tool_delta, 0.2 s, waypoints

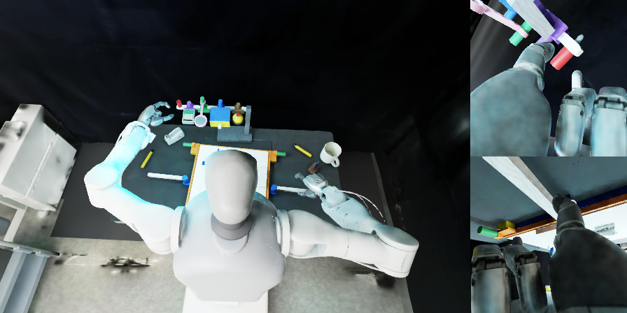R 331 1186 476, -22 94 27, 14 30 -94, 69, tips -57 -58 201, -53 -141 202, -24 -78 97, -3 -79 92, 16 -86 81. L -319 1018 798, 80 43 41, -43 -7 90, 42, tips -47 74 196, -47 126 197, -24 80 99, -4 81 93, 14 86 82. Camera 1281, 1 88 47, 100 -1 0

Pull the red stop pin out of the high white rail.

R501500500501501501501t500499500i500501500 L474524513498490491499t500499500
